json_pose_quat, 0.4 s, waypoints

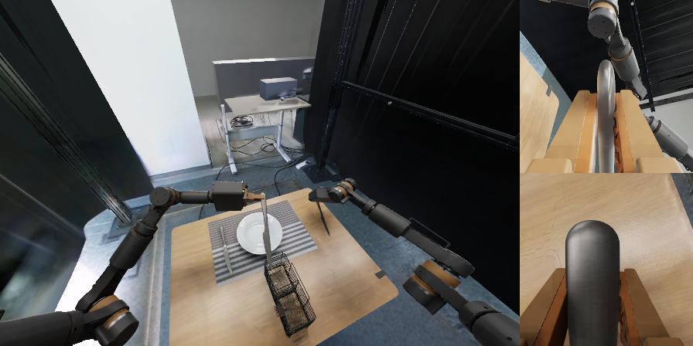R 732 -300 64, 48 13 -87, 3 -99 -13, 17. L 523 -3 319, 7 -99 -9, -30 -11 95, 6. Base. Camera 145 -1 741, 77 0 -64, 0 -100 0
{"right": {"position": [0.732, -0.300, 0.064], "rotation": [0.069, -0.966, 0.002, -0.250], "gripper": 0.017}, "left": {"position": [0.523, -0.003, 0.319], "rotation": [0.660, 0.734, -0.091, 0.129], "gripper": 0.006}, "base": [0.000, 0.000, 0.000]}

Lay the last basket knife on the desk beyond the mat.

{"right": {"position": [0.734, -0.300, 0.062], "rotation": [0.070, -0.966, 0.003, -0.248], "gripper": 0.000}, "left": {"rotation": [0.660, 0.734, -0.090, 0.130], "gripper": 0.000}}
